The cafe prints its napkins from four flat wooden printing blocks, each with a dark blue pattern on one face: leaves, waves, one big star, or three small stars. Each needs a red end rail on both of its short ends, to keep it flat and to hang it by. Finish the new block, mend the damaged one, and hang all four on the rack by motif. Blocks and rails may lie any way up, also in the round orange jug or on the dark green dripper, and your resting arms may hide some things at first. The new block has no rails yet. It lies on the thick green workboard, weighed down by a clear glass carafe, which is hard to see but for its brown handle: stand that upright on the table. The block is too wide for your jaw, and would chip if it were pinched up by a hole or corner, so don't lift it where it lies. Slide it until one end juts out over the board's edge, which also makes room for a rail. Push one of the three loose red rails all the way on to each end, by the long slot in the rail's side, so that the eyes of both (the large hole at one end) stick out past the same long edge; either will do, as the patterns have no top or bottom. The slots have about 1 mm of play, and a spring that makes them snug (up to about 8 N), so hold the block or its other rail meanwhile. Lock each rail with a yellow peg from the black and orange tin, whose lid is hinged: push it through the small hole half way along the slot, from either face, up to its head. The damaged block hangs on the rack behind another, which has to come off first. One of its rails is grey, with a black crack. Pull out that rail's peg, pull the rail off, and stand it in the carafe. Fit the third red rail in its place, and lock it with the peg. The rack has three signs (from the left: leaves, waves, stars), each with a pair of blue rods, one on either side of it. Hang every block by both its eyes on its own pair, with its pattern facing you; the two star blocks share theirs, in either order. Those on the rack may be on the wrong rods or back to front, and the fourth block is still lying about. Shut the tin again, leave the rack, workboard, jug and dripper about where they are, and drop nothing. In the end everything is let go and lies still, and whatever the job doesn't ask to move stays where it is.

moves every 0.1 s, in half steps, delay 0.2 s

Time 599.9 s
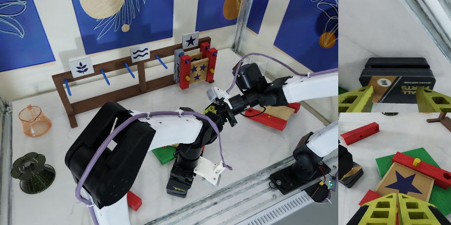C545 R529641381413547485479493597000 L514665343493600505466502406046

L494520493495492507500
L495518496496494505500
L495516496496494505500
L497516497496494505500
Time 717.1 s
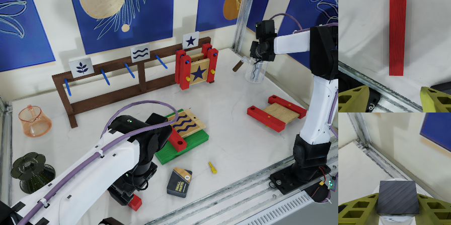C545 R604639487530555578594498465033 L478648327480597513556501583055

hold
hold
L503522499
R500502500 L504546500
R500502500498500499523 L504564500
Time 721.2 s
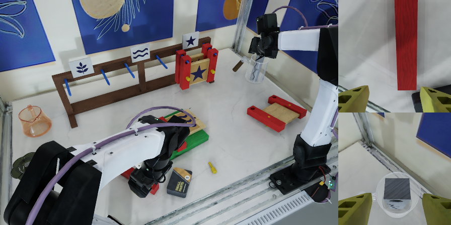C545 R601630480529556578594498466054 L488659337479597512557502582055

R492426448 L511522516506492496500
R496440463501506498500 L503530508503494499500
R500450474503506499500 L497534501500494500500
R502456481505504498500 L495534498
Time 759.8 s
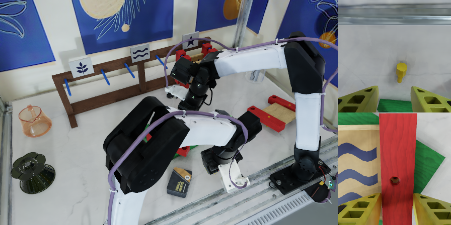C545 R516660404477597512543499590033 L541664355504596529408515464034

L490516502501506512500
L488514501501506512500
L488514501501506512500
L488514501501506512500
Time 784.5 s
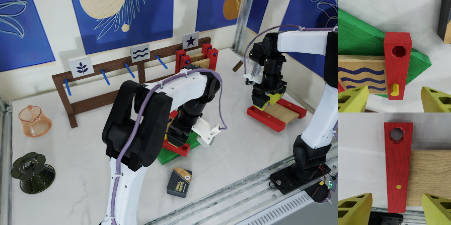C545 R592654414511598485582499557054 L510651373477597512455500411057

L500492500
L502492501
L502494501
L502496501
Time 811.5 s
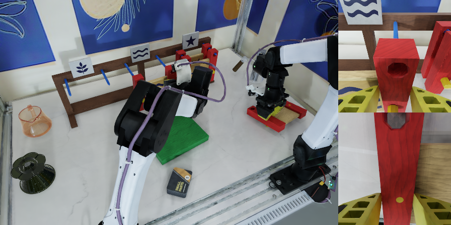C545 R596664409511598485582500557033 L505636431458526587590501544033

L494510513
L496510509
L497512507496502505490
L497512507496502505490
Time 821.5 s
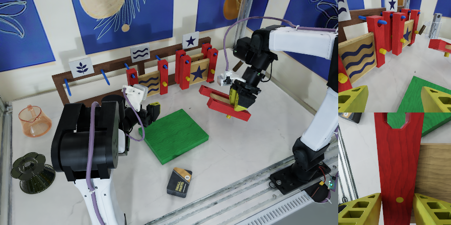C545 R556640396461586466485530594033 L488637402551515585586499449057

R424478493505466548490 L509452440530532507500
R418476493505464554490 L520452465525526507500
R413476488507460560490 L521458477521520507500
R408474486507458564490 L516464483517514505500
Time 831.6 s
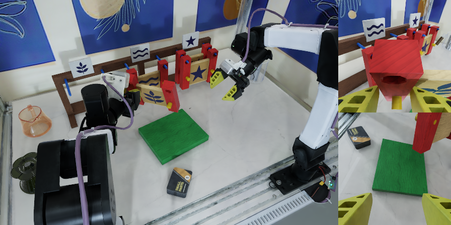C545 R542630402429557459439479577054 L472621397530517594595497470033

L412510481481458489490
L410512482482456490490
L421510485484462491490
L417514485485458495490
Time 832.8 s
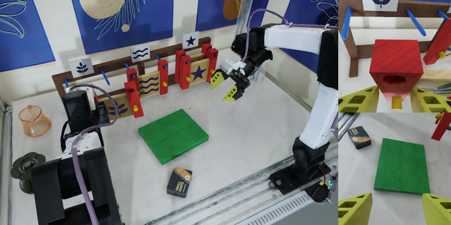C545 R543630402429557459440481578054 L443632388483542589597489523033

L431534498481470509490
L436530507483474508490
L440522513485478509490
L449512512490482509490
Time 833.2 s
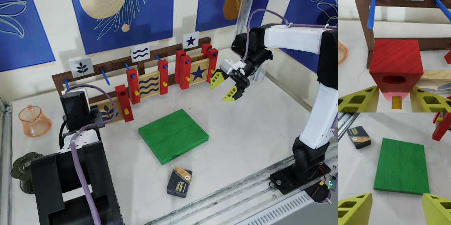C545 R543630402429557460440480578054 L435637386471549582593494536033

L456504516492486508490
L462502518494490508490
L465502520495492507490
L468502519495494507490
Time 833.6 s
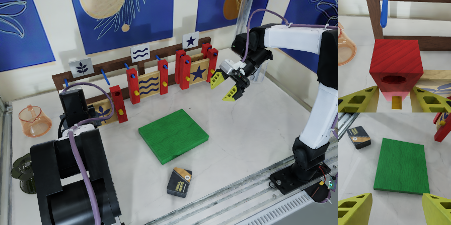C545 R543630402429557460440480578054 L431639388466552578591497542033

L469500521497494507490
L469500521497494507490
L472502518497494507490
L475500513497494507490
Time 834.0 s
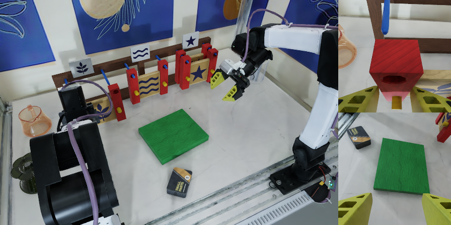C545 R543630402429557460440480578054 L429639390465552578590497543033

L476498509497494507490
L476496509499494506490
L476498509498496505490
L477498507498496505490
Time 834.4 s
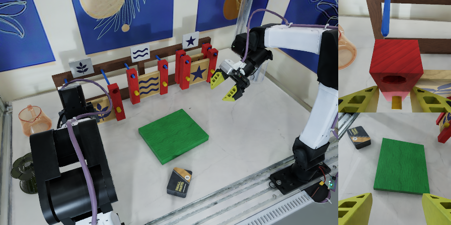C545 R543630402429557460440480578054 L428640391465553577590497543033

L480498506498496505490
L488500501498498505490
L495502502
hold
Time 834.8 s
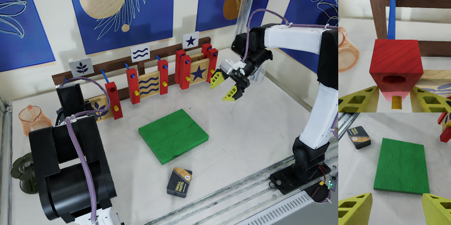C545 R543630402429557460440480578054 L426639392463552577589498545033

hold
hold
L500496500
hold
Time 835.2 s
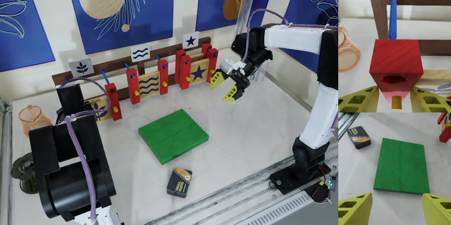C545 R543630402429557460440480578054 L426640392462553576590500545033

L497496503
L495492507502500501490
L493492510
L494496513
L494500513
L494502513
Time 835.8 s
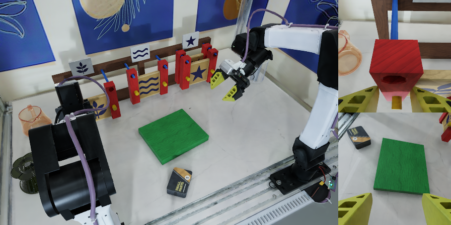C545 R543630402429557460440480578054 L425638393461552576589500545033

L497502507
hold
hold
hold
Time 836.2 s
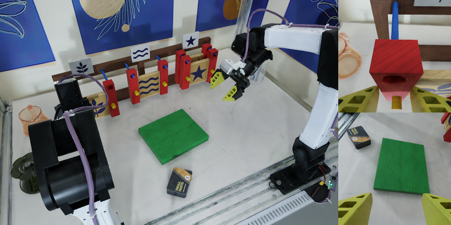C545 R543630402429557460440480578054 L424638395461552576589500545033

hold
L502504501
L502504501
hold
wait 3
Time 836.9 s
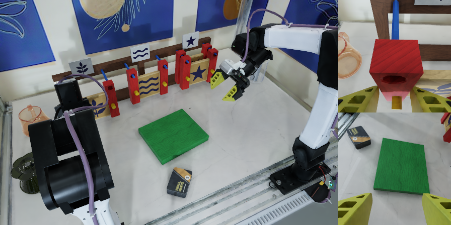C545 R543630402429557460440480578054 L423639395461552576589501545033

L498500504
L496500509
L494498513
L494498515
L495496517
L495498515
L495496515
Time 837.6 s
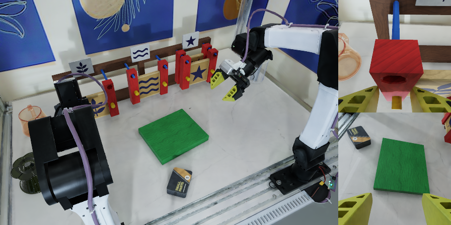C545 R543630402429557460440480578054 L422639397461552576589501545033

L494498515
L496496514
L494498515
L495498515
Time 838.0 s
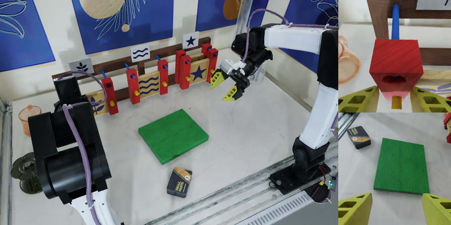C545 R543630402429557460440480578054 L421639399461552576589501545033

L495498515
L495500515
L494500515
L494500513
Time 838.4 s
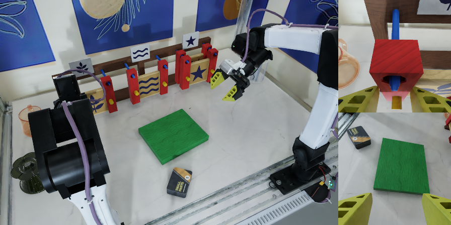C545 R543630402429557460440480578054 L420639401461552576589501545033

L496502514
L496502514
L496504514
L499502508
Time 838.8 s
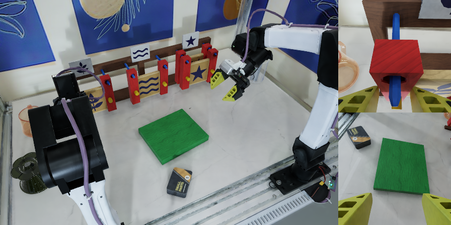C545 R543630402429557460440480578054 L419639403461552576589501545033

L500500504
hold
hold
hold
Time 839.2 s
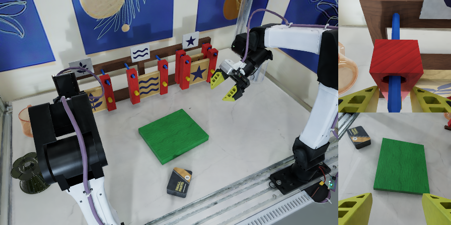C545 R543630402429557460440480578054 L418640405461552576589501545033

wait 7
L502502501502500501520
L502502501502500501520
L502502501502500501517
L502512495
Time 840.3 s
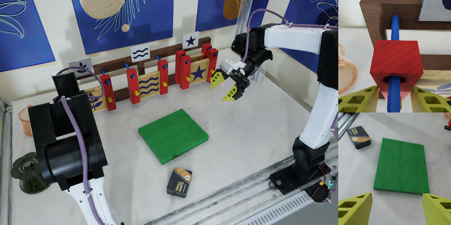C545 R543630402429557460440480578054 L418638405461551577589500545042

L504518491495500498500
L504518491495500498500
L504518491495500498500
L504518491495500498500
L504518491495500498500
L504518491495500498500
L504518491495500498500
L503514493
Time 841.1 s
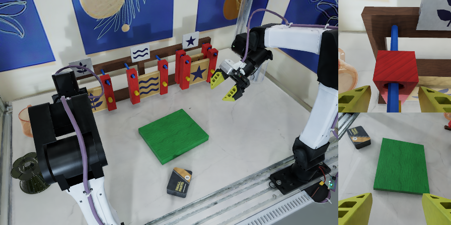C545 R543630402429557460440480578054 L418637406461549578589500545051

L502508495
L502506496
L502506496
L501504498
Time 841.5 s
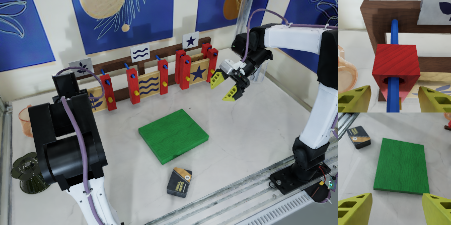C545 R543630402429557460440480578054 L418638405461550577589500545051

hold
hold
hold
hold
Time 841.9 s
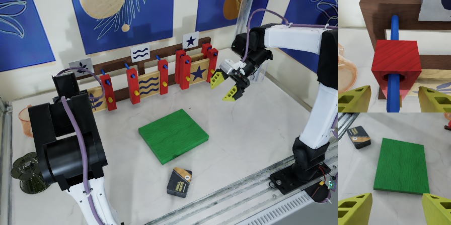C545 R543630402429557460440480578054 L419639405461551577589500545051

hold
L509492484
L516488468
L525482452
L529464449
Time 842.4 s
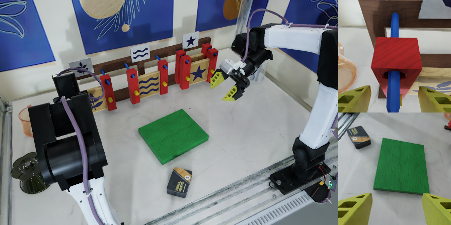C545 R543630402429557460440480578054 L419641404461552576589500545051

L532450442507500503500
L538454434505500502500
L530466446
L531472444
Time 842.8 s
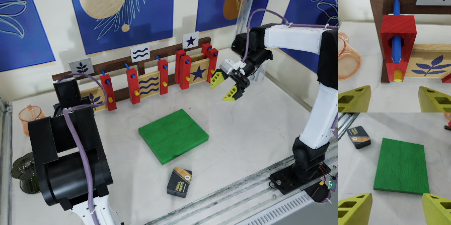C545 R543630402429557460440480578054 L423638395462552576589500545051

L531478444
L534482438
L524482460
L521486468
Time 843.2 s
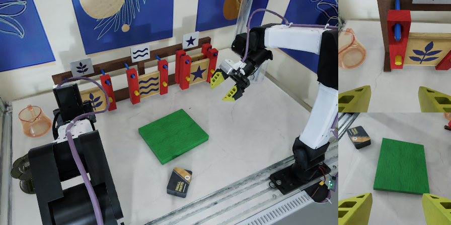C545 R543630402429557460440480578054 L428634385461552576589500545051

L518492469
L519494467
L517486470
L514486478
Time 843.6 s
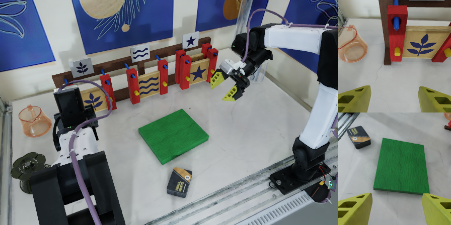C545 R543630402429557460440480578054 L431633380462552576590500544051

L511490479
L511492479
L511492479
L511492479
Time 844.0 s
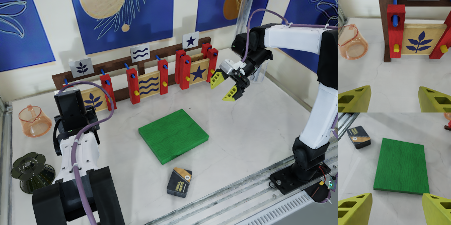C545 R543630402429557460440480578054 L433632377462552577590500544051

L506492485
L504494491
L502494495
L502494495
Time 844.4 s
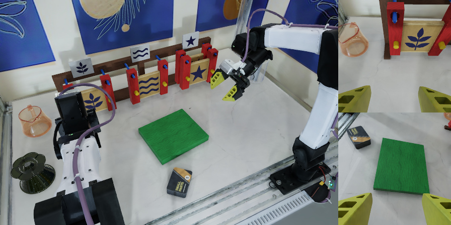C545 R543630402429557460440480578054 L434632374463552577590500544051

L502492496
L502492496
L500492496
L497494497
L495498496
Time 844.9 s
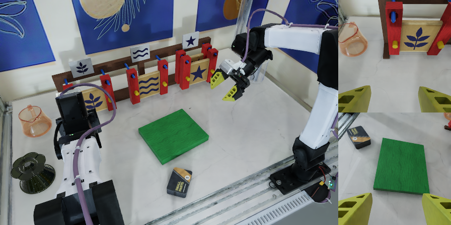C545 R543630402429557460440480578054 L435631374463552577590500543051

hold
hold
hold
hold
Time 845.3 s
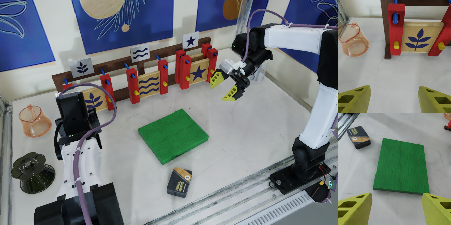C545 R543630402429557460440480578054 L434631374461551577589500545051

hold
hold
hold
hold
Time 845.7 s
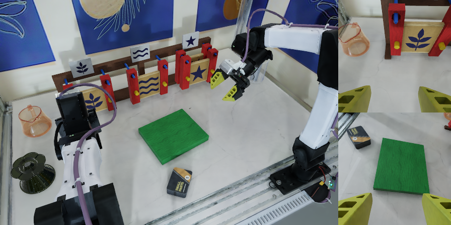C545 R543630402429557460440480578054 L434631374461551577589500545051

hold
hold
hold
hold
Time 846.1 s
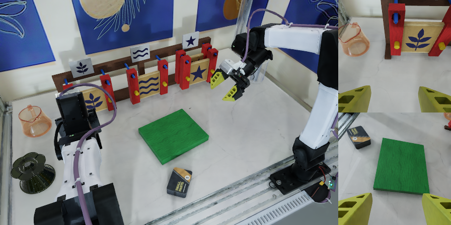C545 R543630402429557460440480578054 L434631374461551577589500545051

hold
hold
hold
hold
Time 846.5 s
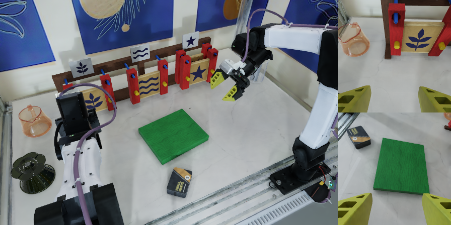C545 R543630402429557460440480578054 L434631374461551577589500545051

done
